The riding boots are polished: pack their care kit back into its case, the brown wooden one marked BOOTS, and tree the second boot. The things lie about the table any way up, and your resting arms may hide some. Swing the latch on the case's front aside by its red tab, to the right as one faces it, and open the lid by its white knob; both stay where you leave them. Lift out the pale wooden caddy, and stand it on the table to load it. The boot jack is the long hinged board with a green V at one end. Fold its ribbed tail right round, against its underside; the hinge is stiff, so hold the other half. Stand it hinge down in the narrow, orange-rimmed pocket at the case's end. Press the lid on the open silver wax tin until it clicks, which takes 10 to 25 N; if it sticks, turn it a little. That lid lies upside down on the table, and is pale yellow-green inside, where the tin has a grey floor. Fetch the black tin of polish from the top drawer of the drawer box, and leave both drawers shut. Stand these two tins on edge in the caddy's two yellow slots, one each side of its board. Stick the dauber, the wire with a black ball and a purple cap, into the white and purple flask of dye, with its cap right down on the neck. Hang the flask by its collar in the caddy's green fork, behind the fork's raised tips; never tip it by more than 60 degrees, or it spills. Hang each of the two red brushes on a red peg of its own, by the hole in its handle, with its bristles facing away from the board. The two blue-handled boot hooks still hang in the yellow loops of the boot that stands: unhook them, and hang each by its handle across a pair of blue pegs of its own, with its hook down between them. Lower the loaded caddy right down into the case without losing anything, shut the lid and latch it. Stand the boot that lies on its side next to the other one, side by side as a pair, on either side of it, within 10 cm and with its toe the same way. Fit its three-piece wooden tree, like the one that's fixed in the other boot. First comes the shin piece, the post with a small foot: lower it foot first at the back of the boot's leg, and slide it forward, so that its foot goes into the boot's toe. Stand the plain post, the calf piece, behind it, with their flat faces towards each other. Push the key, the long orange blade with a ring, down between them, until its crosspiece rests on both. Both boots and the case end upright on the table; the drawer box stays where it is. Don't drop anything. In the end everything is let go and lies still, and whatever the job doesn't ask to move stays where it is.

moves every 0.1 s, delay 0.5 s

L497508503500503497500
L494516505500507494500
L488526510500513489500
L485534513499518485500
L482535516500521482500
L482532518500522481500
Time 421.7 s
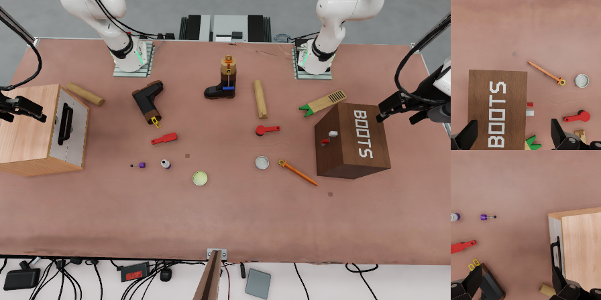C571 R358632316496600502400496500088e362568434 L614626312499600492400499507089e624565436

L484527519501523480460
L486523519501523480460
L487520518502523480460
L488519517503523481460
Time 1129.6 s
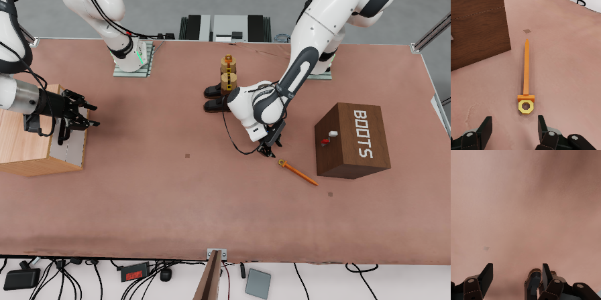C571 R381666339544588518469496595065e361566439 L559719321559571463444503417060e590593404

L496508495498502501500
L497506497
L498503498
hold
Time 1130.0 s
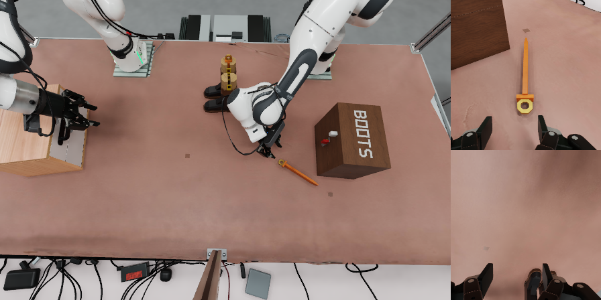C571 R381666339544588518469496595065e361566439 L559720320559571462444503417060e589594404

hold
L500498500
hold
L501499501
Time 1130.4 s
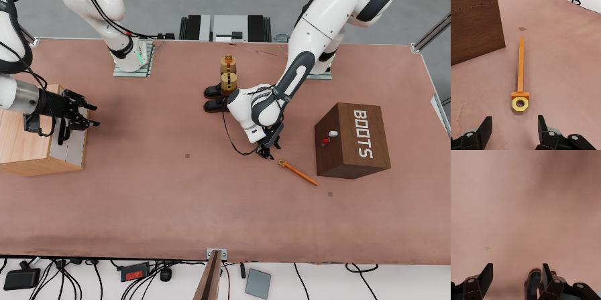C571 R381666339544588518469496595065e361566439 L558722319558571460442501418060e589595403

L501499501
L501499501
L501499501
L501499501
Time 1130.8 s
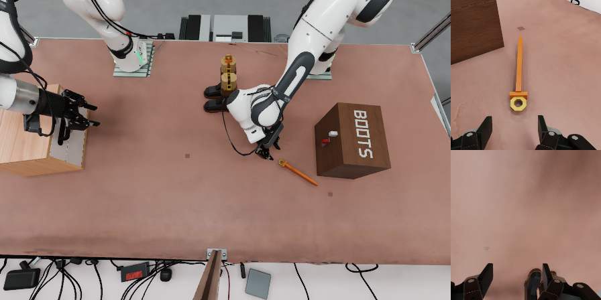C571 R381666339544588518469496595065e361566439 L557722318558571460442501418060e588595403

L501499501
L507507496
L513514492
L512514492
L514519492
L513520493
L512520492
L511518492
L509516493
L507513494
L506512494
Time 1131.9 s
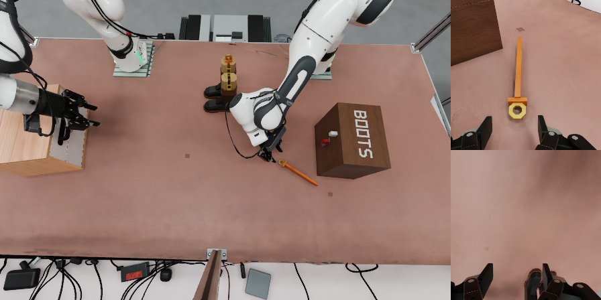C571 R381666339544588518469496595065e361566439 L561725316558570459442501419060e589596402

L505511494
L505512493
L505512493
L504510494
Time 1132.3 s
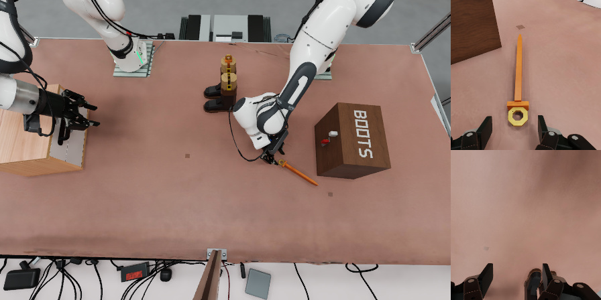C571 R381666339544588518469496595065e361566439 L564729314559570459442501419060e589598400

L502508495
L500506496
L499505496
L499505497
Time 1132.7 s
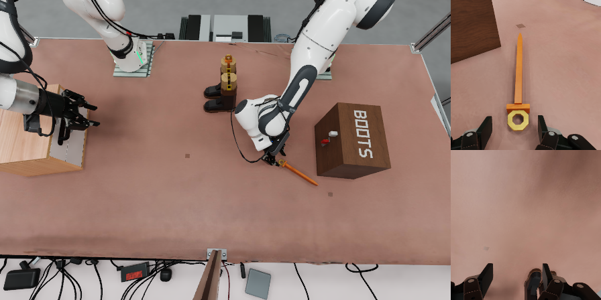C571 R381666339544588518469496595065e361566439 L566730313559570459442501419060e589599399

L500505497
L500505499
L499503500
hold
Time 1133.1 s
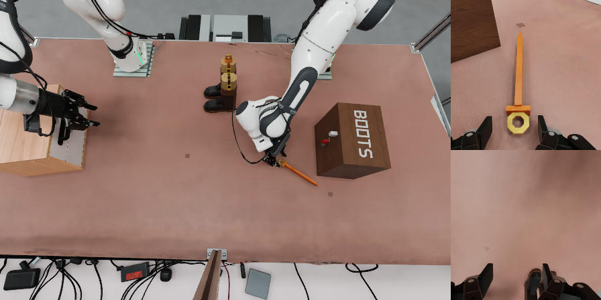C571 R381666339544588518469496595065e361566439 L567731313559570459442502419060e589599399

hold
hold
hold
L501498501
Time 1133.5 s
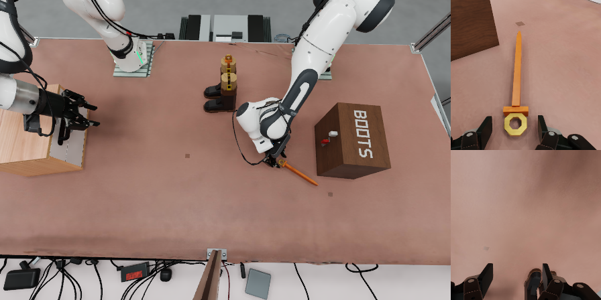C571 R381666339544588518469496595065e361566439 L567733312558571460442501418060e589600398

L502498500
L502498500
L502498500
L501498501
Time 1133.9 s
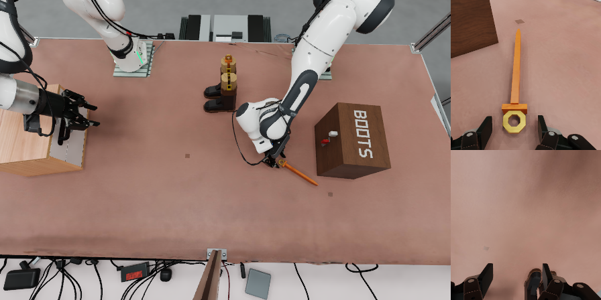C571 R381666339544588518469496595065e361566439 L566733312558571460442501418060e589601397

L501498501
L501499501500500500460
L501498501500500500460
L501498501500500500460
L501499501500500500460
L501499501500500500472
L501499501500500500472
L501499501500500500472
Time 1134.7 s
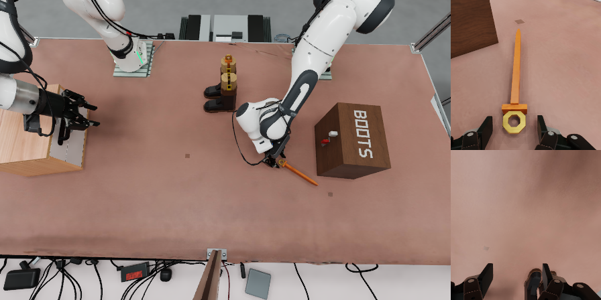C571 R381666339544588518469496595065e361566439 L566733312558571460442501418051e589601397

hold
hold
hold
hold
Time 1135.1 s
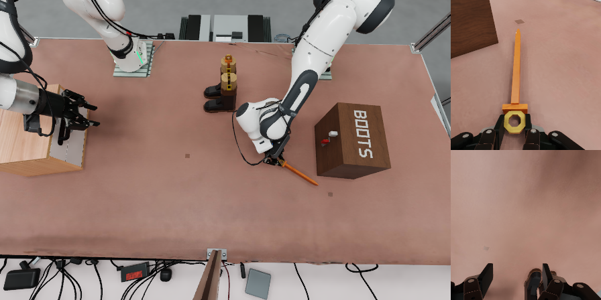C571 R381666339544588518469496595065e361566439 L566733312558571460442501418028e589601397

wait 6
L500488500
L500477500
L500463500
L500452502
L499444506504501501490
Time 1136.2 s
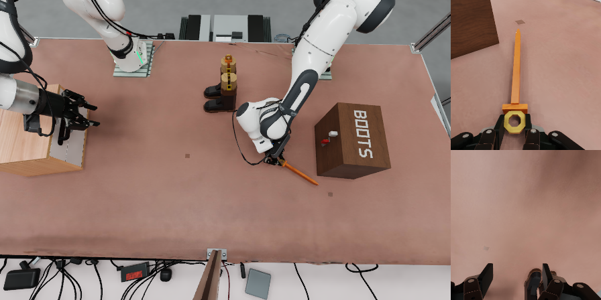C571 R381666339544588518469496595065e361566439 L567733312558571460442501418028e589601398

L498441510506502502490
L496434515508503504490
L495429518509503506490
L493425521510504507490
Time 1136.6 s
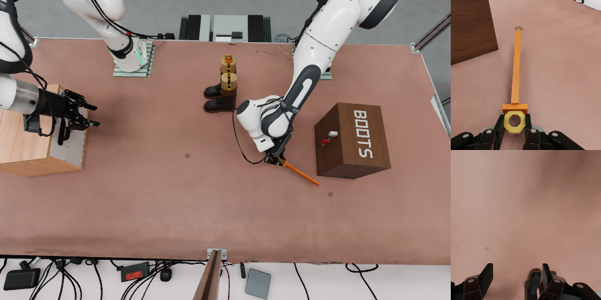C571 R381666339544588518469496595065e361566439 L566727310557570458442499418028e591597400

L491423523511505508490
L488424526511507509490
L485426528512508510490
L482429530513509511490
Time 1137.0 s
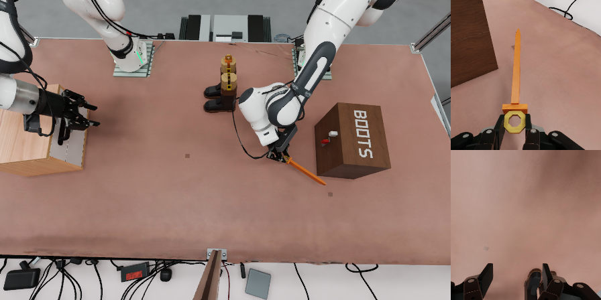C571 R381666339544588518469496595065e361566439 L565709310554572457440498420028e596587407

L479430531515510512490
L476432534516511513490
L473433535517512514490
L468435537518513515490
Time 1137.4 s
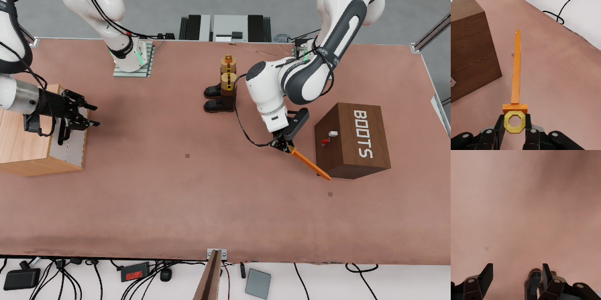C571 R381666339544588518469496595065e361566439 L563688314548578459436499423028e603577417

L463436537519514516490
L459440538521515516490
L456443538522516517490
L454449538523517516490
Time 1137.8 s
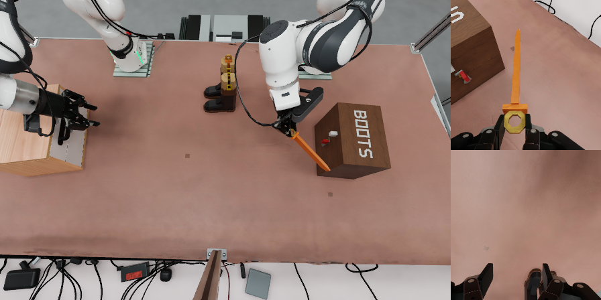C571 R381666339544588518469496595065e361566439 L558664323534588466429500430028e610568432

L452453538523517517490
L451457538524517516490
L450460538524517516490
L450466535524517515490
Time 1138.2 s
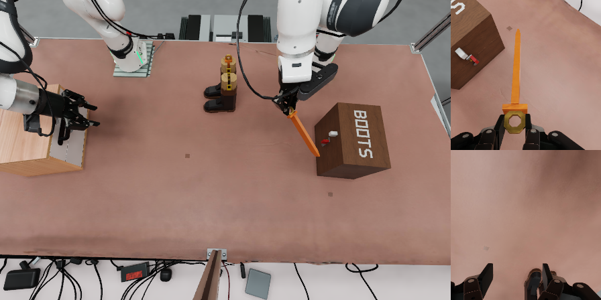C571 R381666339544588518469496595065e361566439 L552647333520595476422501437028e613565441

L449471532523517514490
L455479523520514512490
L455481523520514512490
L454480525522514512490
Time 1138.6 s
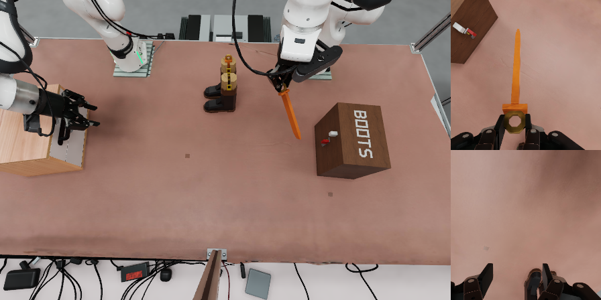C571 R381666339544588518469496595065e361566439 L542632348505600497414503450028e614565443

L458482522519513511490
L456481524520514511490
L454481527521515512490
L459483524519513511490
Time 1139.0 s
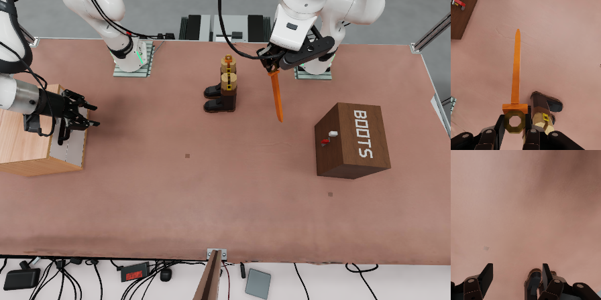C571 R381666339544588518469496595065e361566439 L533624359497599515408504460028e612566438

L458484525520513511490
L457484528522514510490
L461486523520513510490
L459487525520513509490
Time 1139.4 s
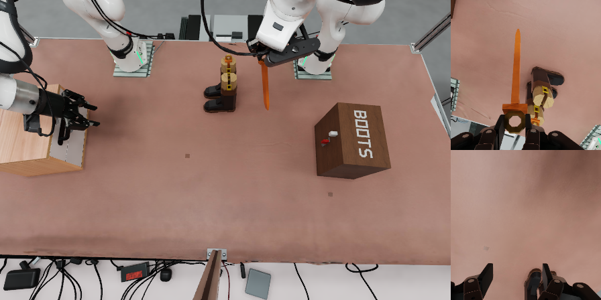C571 R381666339544588518469496595065e361566439 L526620368495595532405505469028e609569432

L458488526521512509490
L461488526520511508490
L463493523517509507490
L468498519514507507490
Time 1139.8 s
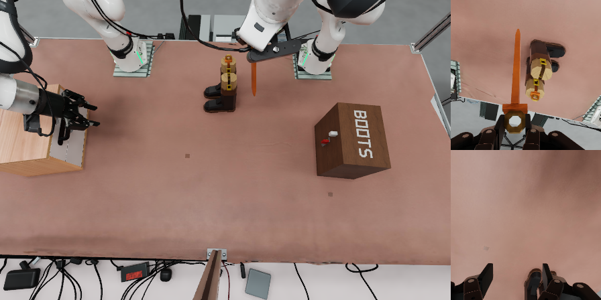C571 R381666339544588518469496595065e361566439 L519618376494589545403505478028e605572425

L472500516512505506490
L476499514511504506490
L480497511510503506490
L483497507508502506490
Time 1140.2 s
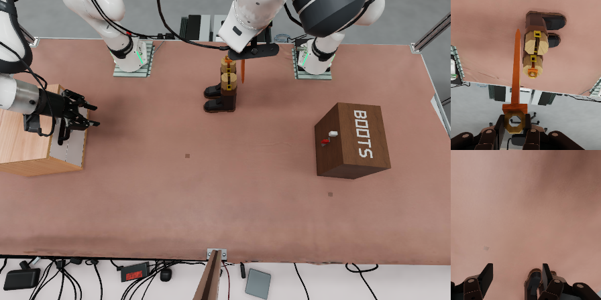C571 R381666339544588518469496595065e361566439 L511616385498580561401504491028e599578417

L486499504507501505490
L487501502506501505490
L487503502506501505490
L487505502506501505490
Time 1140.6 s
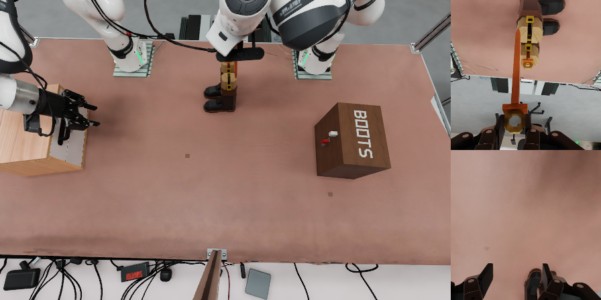C571 R381666339544588518469496595065e361566439 L506618390500575566400504495028e595581414

L487505502506501506490
L487503501505501506490
L486501501505501507490
L487499500505501507490
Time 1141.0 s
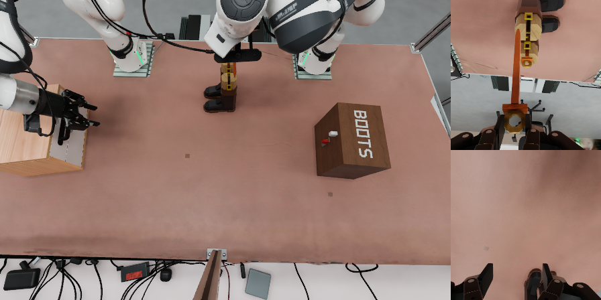C571 R381666339544588518469496595065e361566439 L505619391500574567400504496028e594582414

L487498500505501507490
L487497500505501507490
L487497500505501507490
L488498499504501506490
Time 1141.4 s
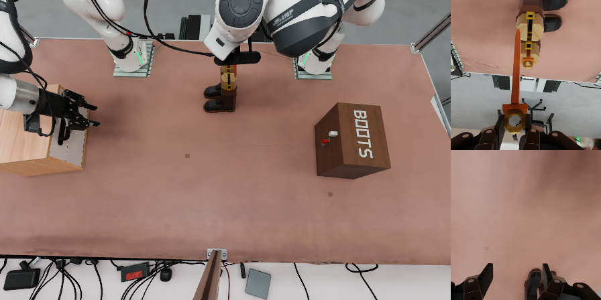C571 R381666339544588518469496595065e361566439 L505621391501573568400506496028e594582414

L492499498503500505490
L495498497501500503490
L498497498
L500497499
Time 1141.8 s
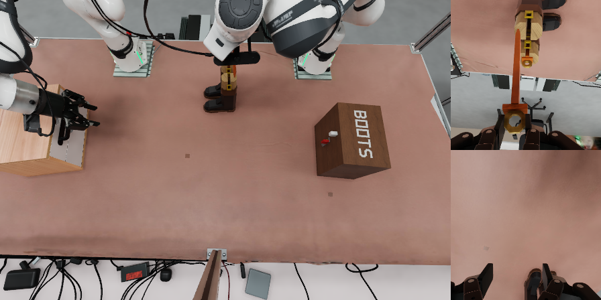C571 R381666339544588518469496595065e361566439 L505621391501572569400504496028e594582413

L500497500
hold
hold
L501501502
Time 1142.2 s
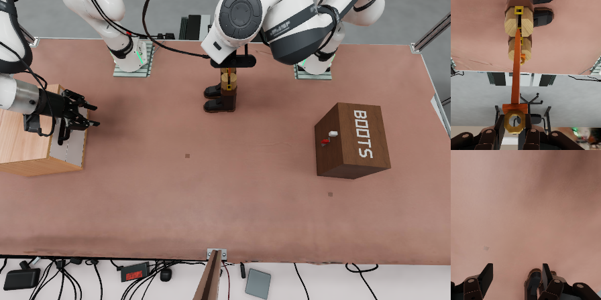C571 R381666339544588518469496595065e361566439 L502622391498570571400500497028e594583412

L501501502
L501501502
L501501502
L501501502
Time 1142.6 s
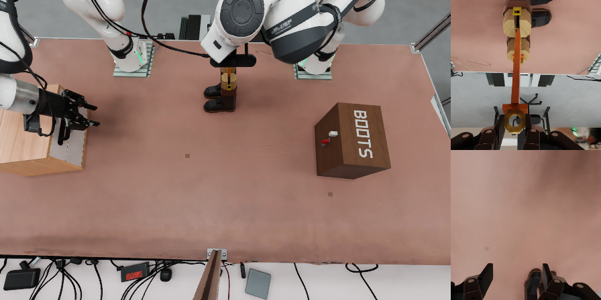C571 R381666339544588518469496595065e361566439 L502621391497571571400499497028e594583412

L501501501
L502501501
L502501501
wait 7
L501503500
L501506500500499500490
L501508500
L501509500500498501490
L500507499
L500504498
hold
L500498498499499502490
L500498499499499503490
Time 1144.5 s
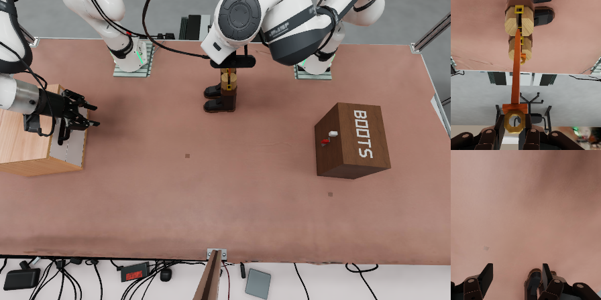C571 R381666339544588518469496595065e361566439 L502622392498570572400500497028e594583412

L500498499
hold
hold
hold
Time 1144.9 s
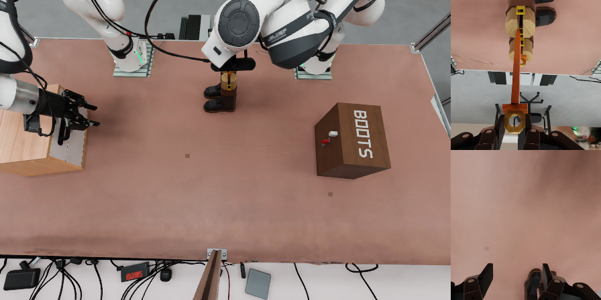C571 R381666339544588518469496595065e361566439 L502624392498569572400501496028e594583412

hold
hold
hold
hold
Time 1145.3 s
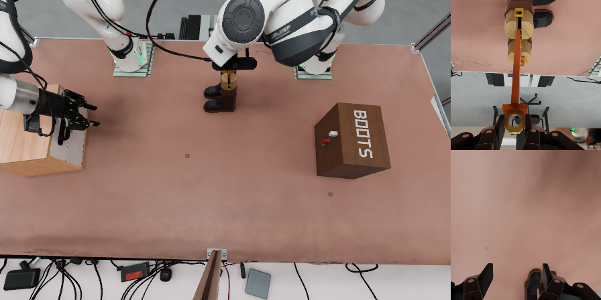C571 R381666339544588518469496595065e361566439 L502624391496570571400500495028e595582413

hold
hold
hold
hold
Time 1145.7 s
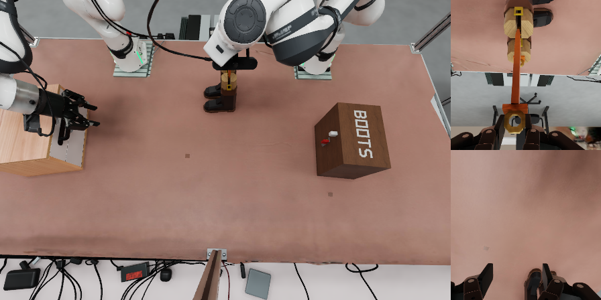C571 R381666339544588518469496595065e361566439 L502624391496570571400499495028e596582414

hold
hold
L498502499
L498505499
L498505499
L499505500
L499504500
L499504500
L499503500
L499503500
L499503500
L499503500
L499502500
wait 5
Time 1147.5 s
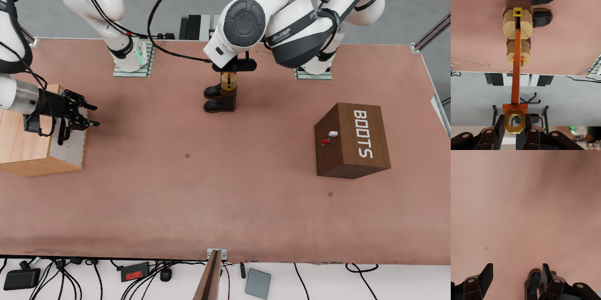C571 R381666339544588518469496595065e361566439 L502625391496570572400499495028e595582413

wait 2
L501502500
L501505500
L501508500
L501511500
L502509500
L502507500
L502507500
L502507500
L502507500
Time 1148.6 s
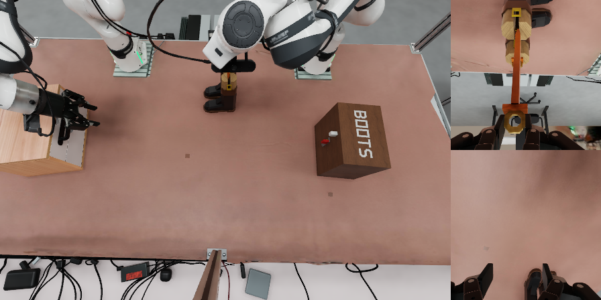C571 R381666339544588518469496595065e361566439 L502626391496570572400498495028e595582413

L502507500
L502507500
L502507500
L502507500
L502507500
L502506500
L502502500
L502498499
L501496499
L501496499
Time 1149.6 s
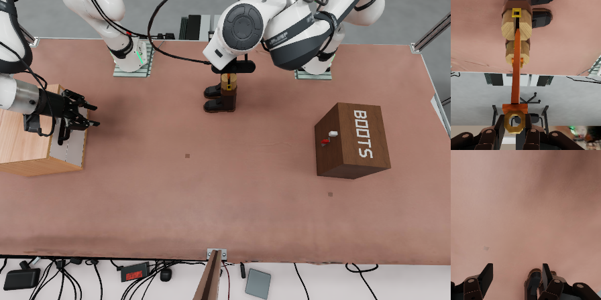C571 R381666339544588518469496595065e361566439 L502626392496569572400499495028e595582413

L501497499
L501497499
L501499499
L501500498
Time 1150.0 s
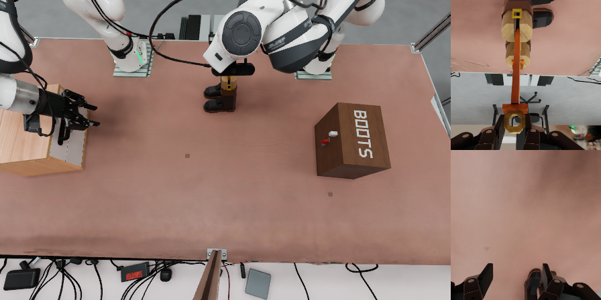C571 R381666339544588518469496595065e361566439 L502629392496569572400499496028e595582413

L501501498
L501501499
L501501499
hold
hold
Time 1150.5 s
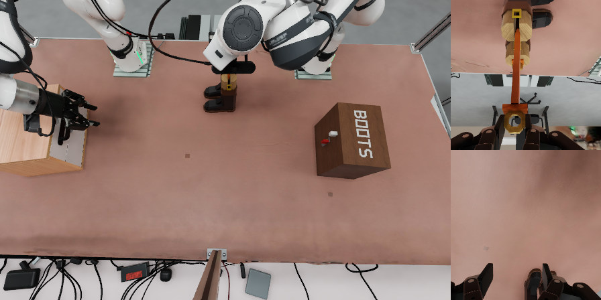C571 R381666339544588518469496595065e361566439 L502628392496570572400498496028e596581414

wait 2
L501510500
L501519500
L500528500
L500534502
L500536502501499500490
L500536503
L500535503
L500534503
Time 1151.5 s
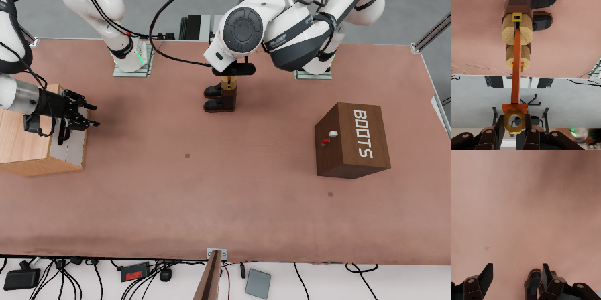C571 R381666339544588518469496595065e361566439 L502630391496570571400499496028e596581414

L500533503
L500533503
L500533503500499500490
L500534503
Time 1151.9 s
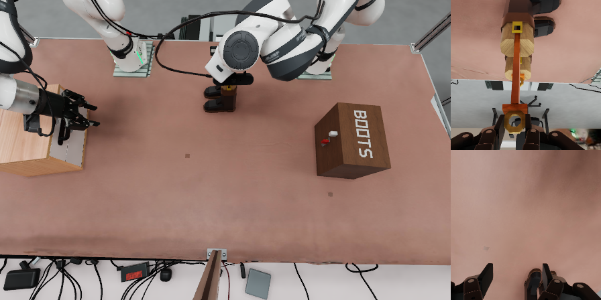C571 R381666339544588518469496595065e361566439 L502640391496570571400499495028e596581414

L500534503
L499533503
L499525502
L499523502
